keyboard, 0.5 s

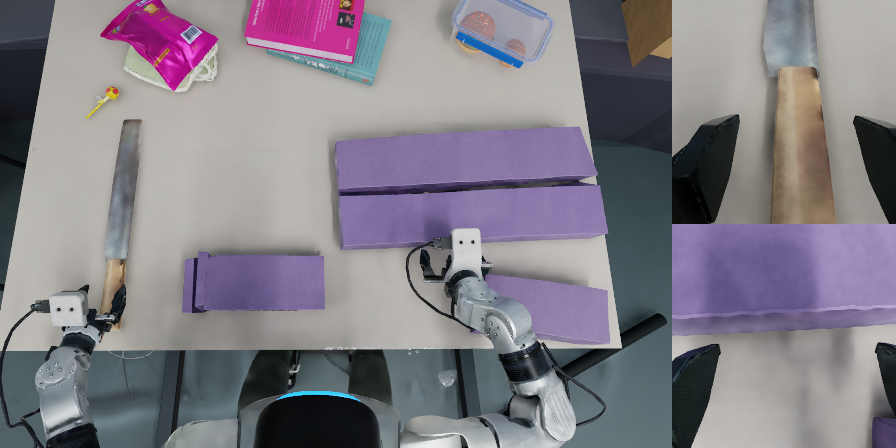R 247 806 142, -1 78 62, 100 1 0, 83. L -390 814 68, 0 56 83, 100 -1 1, 61. Camera 854, 4 97 24, 100 -4 0

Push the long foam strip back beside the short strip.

R> d36 r1 w18
